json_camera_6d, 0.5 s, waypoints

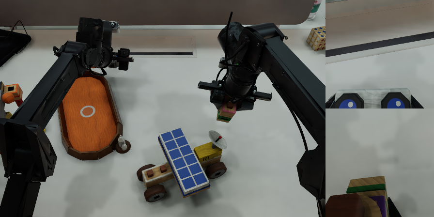R 158 -2 743, -8 51 86, 98 20 -3, 31. L -154 -155 906, 16 -16 97, 98 14 -14, 70. Camera 698, -2 -61 -79
{"right": {"position": [0.158, -0.002, 0.743], "rotation": [0.187, -0.837, 0.514, 0.979, 0.200, -0.030], "gripper": 0.031}, "left": {"position": [-0.154, -0.155, 0.906], "rotation": [0.111, -0.978, -0.179, 0.981, 0.137, -0.137], "gripper": 0.070}}

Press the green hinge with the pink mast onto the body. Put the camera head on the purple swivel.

{"right": {"position": [0.065, -0.038, 0.685], "rotation": [0.521, -0.760, 0.389, 0.818, 0.574, 0.026], "gripper": 0.018}, "left": {"position": [-0.156, -0.168, 0.894], "rotation": [0.112, -0.973, -0.204, 0.981, 0.141, -0.132], "gripper": 0.057}}
